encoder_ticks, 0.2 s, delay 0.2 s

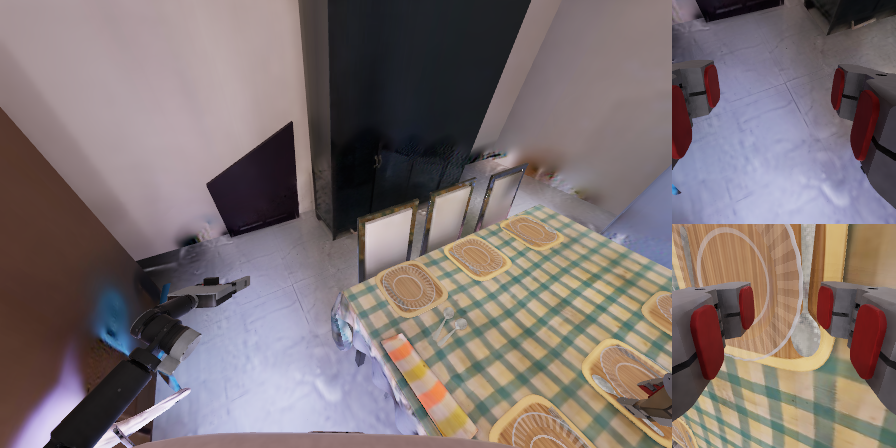R joints -107 50 -78 70 24 -46 -38, 270 -909 52, 22 -40 -89, -38 81 -46, 63. L joints -88 -92 108 -90 23 45 -31, 610 423 133, 73 2 -68, 3 -100 0, 106. Torso joints 245. Base. Camera 77 1 902, 76 1 -65, 1 -100 0
831,2616,1158,2840,2317,1522,1615,63,1045,1001,3281,1025,2312,2562,1701,106,245,0,0,2048

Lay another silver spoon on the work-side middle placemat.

720,2614,1279,3083,2322,1352,1637,64,1045,1001,3281,1024,2312,2562,1700,106,245,0,0,2048
